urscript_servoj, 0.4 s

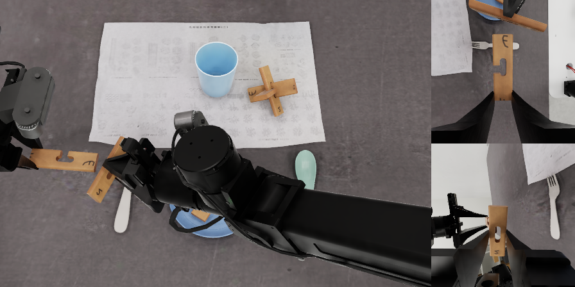R joints 57 94 51 21 -11 86, 234 117 155, 33 87 -37, -15 -34 -93, 27. L joints -9 88 81 -83 11 87, 256 234 160, -2 -20 -98, -100 9 0, 27. Camera -7 -15 712, 45 -1 -89, -1 -100 1
servoj([0.9962, 1.6448, 0.8985, 0.3622, -0.1913, 1.4986]) # right
rq_move(177) # right
servoj([-0.1611, 1.5351, 1.4186, -1.4443, 0.1956, 1.5148]) # left
rq_move(177) # left

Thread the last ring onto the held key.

servoj([0.9988, 1.6442, 0.9056, 0.3756, -0.1896, 1.4941]) # right
rq_move(255) # right
rq_move(253) # left
